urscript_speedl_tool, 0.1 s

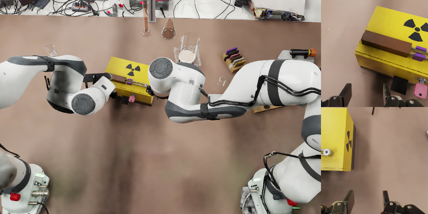R 37 962 514, 6 97 22, 97 0 -23, 46. L -227 1003 553, -1 82 57, 100 -3 5, 50. Camera 1184, 2 90 44, 100 -2 0

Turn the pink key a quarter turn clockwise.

speedl(in_tool([0.073, 0.104, -0.005, 0.05, -0.09, -0.08]), a=5) # right
rq_move(122) # right
speedl(in_tool([-0.038, 0.085, 0.012, -0.15, 0.16, 0.27]), a=5) # left
rq_move(110) # left
